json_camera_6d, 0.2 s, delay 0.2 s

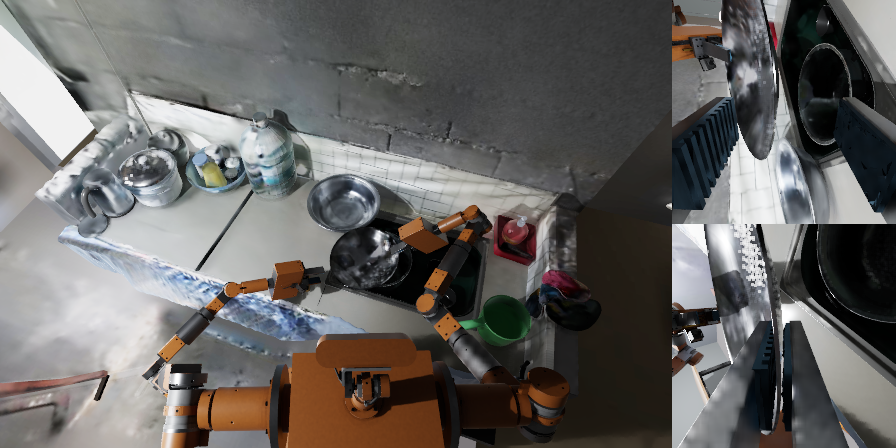R 205 91 1295, -72 44 53, 68 34 65, 3. L -61 176 1290, 91 -10 40, -24 66 71, 52. Camera 1493, -2 -56 -83
{"right": {"position": [0.205, 0.091, 1.295], "rotation": [-0.102, -0.832, 0.546, 0.685, 0.340, 0.645], "gripper": 0.003}, "left": {"position": [-0.061, 0.176, 1.290], "rotation": [0.334, 0.745, -0.577, -0.235, 0.659, 0.714], "gripper": 0.052}}

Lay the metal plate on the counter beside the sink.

{"right": {"position": [0.207, 0.090, 1.296], "rotation": [-0.106, -0.829, 0.548, 0.683, 0.340, 0.647], "gripper": 0.000}, "left": {"position": [-0.021, 0.163, 1.309], "rotation": [0.339, 0.750, -0.568, -0.239, 0.652, 0.719], "gripper": 0.037}}
